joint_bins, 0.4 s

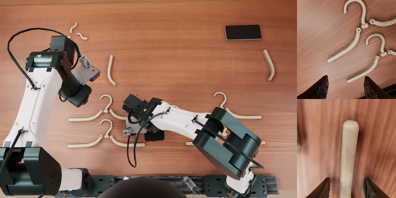R joints 55 112 65 -44 1 -40, 192 16 16, 0 -1 -100, 100 7 0, 38. L joints 0 89 76 -76 -1 34, 271 254 170, -1 0 -100, -56 -83 0, 39. Camera 13 11 930, 31 3 -95, 0 -100 -3

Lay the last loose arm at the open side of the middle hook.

122 111 135 106 128 149 108 128 128 128 128 128 128 108
